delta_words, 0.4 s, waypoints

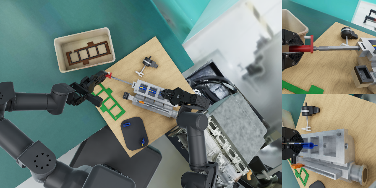R 112 1373 60, -55 82 19, -34 -1 -94, 4. L -197 1436 170, 55 66 51, -24 71 -66, 16. Camera 1532, 0 100 5, 100 0 0

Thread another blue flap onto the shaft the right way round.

R down 10 tipaway 0 close 4 L right 0 tipaway 0 close 16
